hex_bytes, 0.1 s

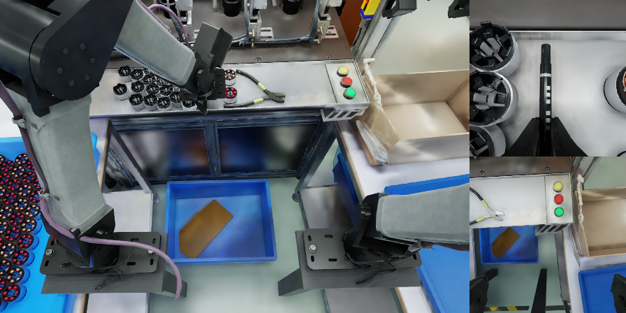R 266 247 374, -2 89 46, 100 1 2, 90. L -73 542 498, -4 78 63, 100 0 6, 8. Camera 557, 1 88 48, 100 -1 0

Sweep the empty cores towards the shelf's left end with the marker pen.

8008008008008008000007FF76A801800800800FFF
